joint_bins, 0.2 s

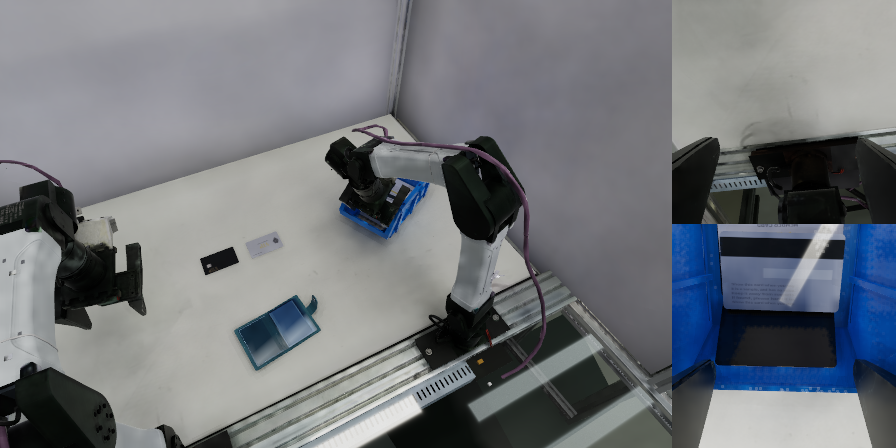R joints 16 100 71 -52 29 75, 344 -260 74, 28 -43 -86, -87 -49 -3, 88. L joints -2 85 86 -83 2 9, 247 303 200, 16 -4 -99, -17 -99 1, 87. Camera -178 82 815, 56 -26 -79, -43 -90 0

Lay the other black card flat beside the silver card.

128 128 128 128 128 128 255 128 128 128 128 128 128 255
